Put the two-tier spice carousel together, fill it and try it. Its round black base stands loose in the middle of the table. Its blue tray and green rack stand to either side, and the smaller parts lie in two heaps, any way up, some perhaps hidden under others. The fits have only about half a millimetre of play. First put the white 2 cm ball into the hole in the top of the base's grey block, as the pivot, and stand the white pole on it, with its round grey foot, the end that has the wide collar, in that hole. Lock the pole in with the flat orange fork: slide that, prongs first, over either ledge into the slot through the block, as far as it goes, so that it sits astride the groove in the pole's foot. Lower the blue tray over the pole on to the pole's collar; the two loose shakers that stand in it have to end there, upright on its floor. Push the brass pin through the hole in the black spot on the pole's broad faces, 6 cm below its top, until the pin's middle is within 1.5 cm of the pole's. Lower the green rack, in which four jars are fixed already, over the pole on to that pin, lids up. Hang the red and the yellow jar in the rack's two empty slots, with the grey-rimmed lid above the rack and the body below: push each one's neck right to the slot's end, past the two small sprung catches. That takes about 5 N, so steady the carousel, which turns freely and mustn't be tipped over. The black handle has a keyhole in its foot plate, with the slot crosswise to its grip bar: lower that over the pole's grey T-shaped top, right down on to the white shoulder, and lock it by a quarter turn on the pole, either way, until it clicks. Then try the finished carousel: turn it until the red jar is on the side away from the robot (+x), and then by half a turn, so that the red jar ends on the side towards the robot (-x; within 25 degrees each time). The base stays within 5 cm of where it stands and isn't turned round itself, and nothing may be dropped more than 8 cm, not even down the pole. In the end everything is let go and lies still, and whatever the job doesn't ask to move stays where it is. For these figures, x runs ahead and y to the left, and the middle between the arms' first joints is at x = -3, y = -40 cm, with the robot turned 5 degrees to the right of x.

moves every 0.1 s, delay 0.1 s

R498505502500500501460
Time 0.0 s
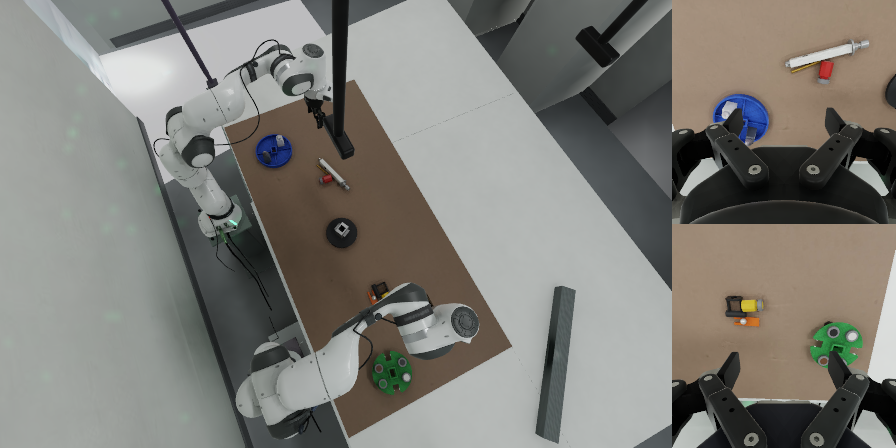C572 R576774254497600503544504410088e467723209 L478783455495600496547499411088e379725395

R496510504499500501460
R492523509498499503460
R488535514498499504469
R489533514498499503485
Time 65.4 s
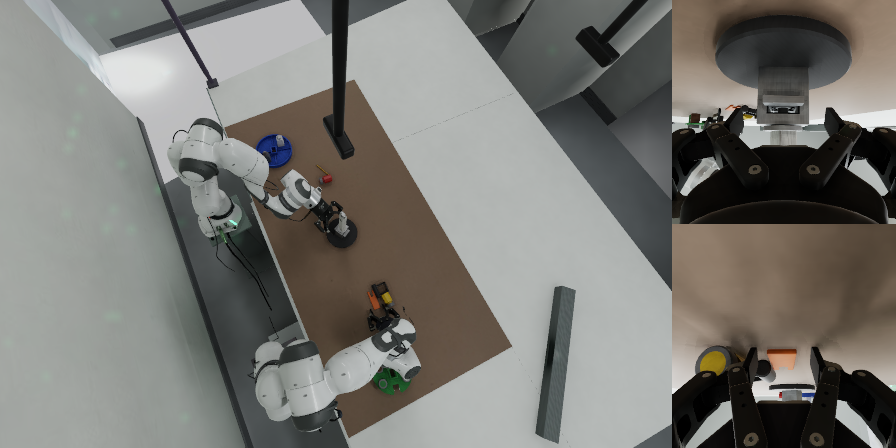C572 R547862268475570567406500465056e484729212 L508847355568555451558501581087e390727385

R502501500500500500460 L506508496501501501460
R502501500500500500460 L504505499501500500460
R500500499499500501460 L502502501500500500460
R500500498499500500471 L499500501500500500460
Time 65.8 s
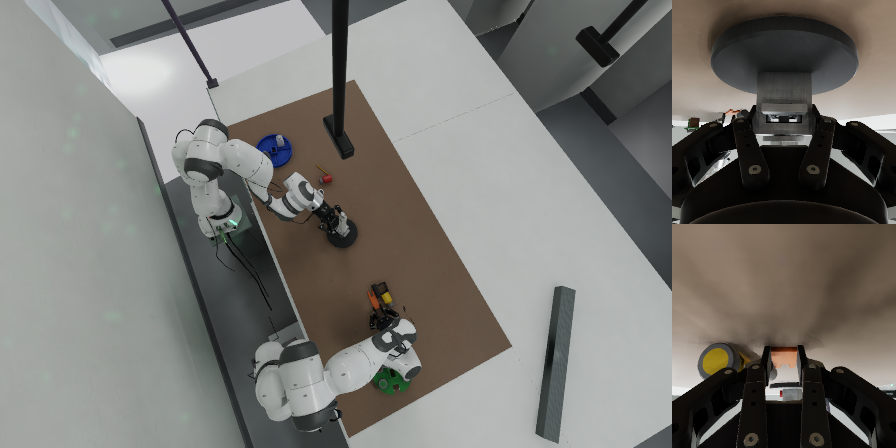C572 R548861269475569568406500465029e484729212 L510850354567556451559501581055e393729385

R500500498499500500471 L498499502501500500460
R500500498499500500471 L498499502501500500460
L498499502
L498499502
L498499502
L498499502
L498499502
L498499502
L498499502
L498499502
L498499502
L498499501
L498499502
L498499502
R498497499 L499501501
R497494500 L500502501
R493485502
R489475505
R484465513499498500490
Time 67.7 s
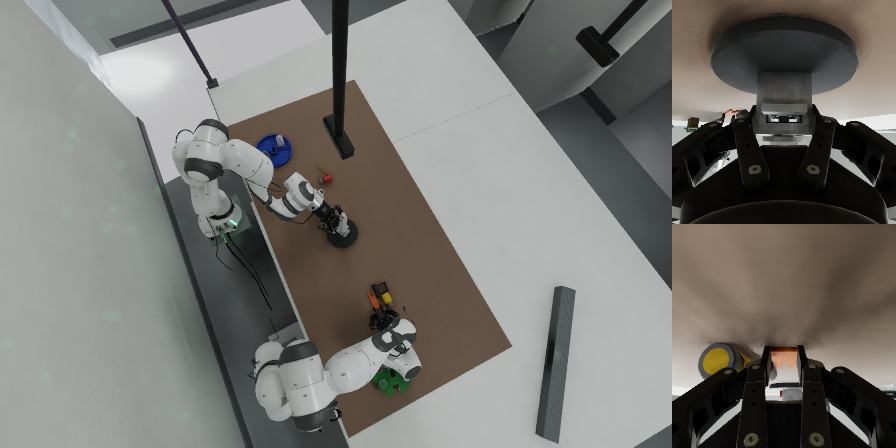C572 R548861269475569568406501465029e483728212 L510850354567556451559501581055e393729385

R479456521499496500490
R476457532499492500490
R475462539500489501490
R476470539500488502490
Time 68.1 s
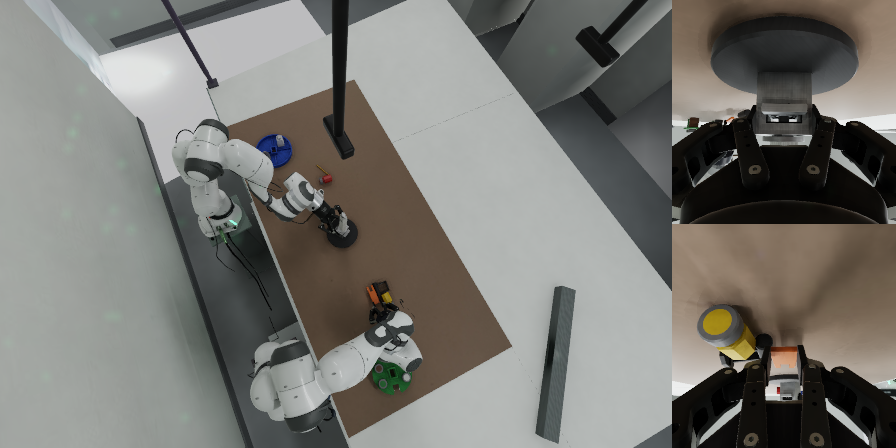C572 R545852277473571565408502460029e478726212 L510850354567556451559501581055e393729385

R481477541500486502490
R485481543500486502490
R488483545500485502490
R491488537500487503490
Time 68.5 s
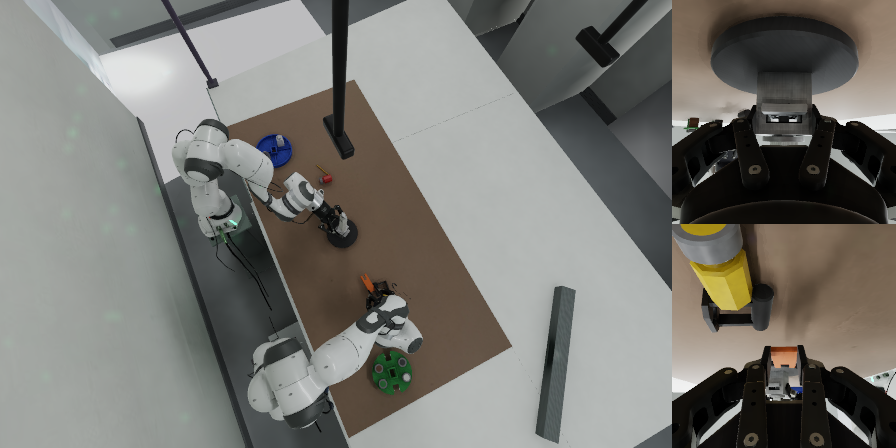C572 R540847290466572561414503448029e477726215 L510850354567556451559501581055e393729385

R492491538499487503490
R493493539499486504490
R493492544499485504490
R494492537499488504490
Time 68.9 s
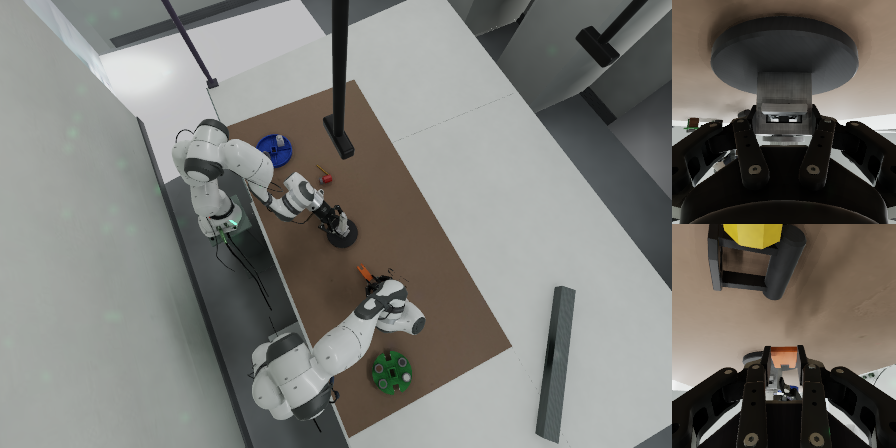C572 R538845301459572556422503438029e480728219 L510850354567556451559501581055e393729385

R494492538499487503490
R493491539498486503490
R492489543498485503490
R494490537498488503490
